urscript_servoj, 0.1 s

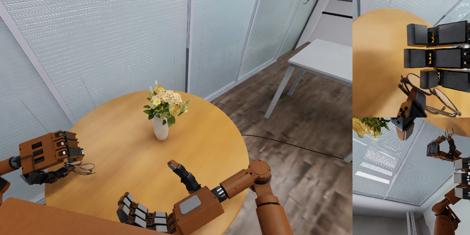R joints 114 -110 -88 -63 55 117 130, 320 110 235, 68 53 50, 73 -41 -55, 114, tips -129 -30 147, -226 -162 111, -203 -194 109, -176 -221 95. L joints -76 -61 -140 64 -124 -117 -55, 370 531 82, 29 11 -95, 94 -20 27, 0, tips -137 71 117, -111 79 93, -68 86 98, -47 111 88. Torso joints 576. Base. Head 11 46. Camera 83 12 737, 69 15 -71, 19 -98 -2
servoj([1.9826, -1.9253, -1.5418, -1.1024, 0.9640, 2.0479, 2.2762]) # right
rq_move(0) # right
set_thumb([-0.129, -0.030, 0.147]) # right
set_index([-0.226, -0.162, 0.111]) # right
set_middle([-0.203, -0.194, 0.109]) # right
set_ring([-0.176, -0.221, 0.095]) # right
servoj([-1.3236, -1.0683, -2.4413, 1.1106, -2.1697, -2.0345, -0.9636]) # left
rq_move(255) # left
set_thumb([-0.137, 0.071, 0.117]) # left
set_index([-0.111, 0.079, 0.093]) # left
set_middle([-0.068, 0.086, 0.098]) # left
set_ring([-0.047, 0.111, 0.088]) # left
set_torso([0.576])
set_base([0.000, 0.000, 0.0000])
set_head([0.2006, 0.7990])

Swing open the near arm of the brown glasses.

servoj([1.9826, -1.9254, -1.5418, -1.0983, 0.9630, 2.0479, 2.2750]) # right
set_index([-0.226, -0.162, 0.112]) # right
servoj([-1.3175, -1.1189, -2.4507, 1.3109, -2.1582, -1.9380, -1.2050]) # left
set_thumb([-0.137, 0.070, 0.118]) # left
set_middle([-0.067, 0.086, 0.098]) # left
set_ring([-0.046, 0.110, 0.087]) # left
set_base([0.000, 0.000, -0.0002])
